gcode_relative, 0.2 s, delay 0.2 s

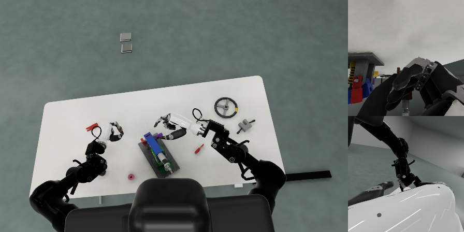R 362 26 333, -42 91 5, 86 38 35, 42, tips -36 114 223, -29 172 204, -40 120 159, -60 125 150, -80 130 142. L 482 237 72, 39 -69 -61, 88 47 4, 31, tips 36 120 224, 31 168 207, 41 123 159, 61 128 151, 82 135 145. Camera 22 -29 1224, 41 -1 -91, -6 -100 -2

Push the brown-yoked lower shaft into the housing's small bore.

T1 G91 G1 X0.0 Y0.0 Z0.0 A0.0 B0.0 C0.0 S45.0
T2 G91 G1 X23.2 Y-27.0 Z3.6 A12.0 B-4.9 C-14.5 S0.0
